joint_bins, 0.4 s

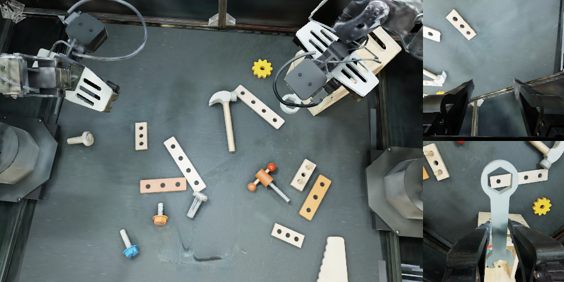R joints -34 -10 18 8 77 -81, 160 -190 191, -6 12 -99, 70 72 5, 20. L joints 13 -24 41 26 61 -62, 138 227 167, 42 -15 -89, 43 90 5, 60. Camera -122 -21 711, 29 3 -96, 9 -100 0

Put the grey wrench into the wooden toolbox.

93 126 130 135 131 102 30 128 128 128 128 128 128 255
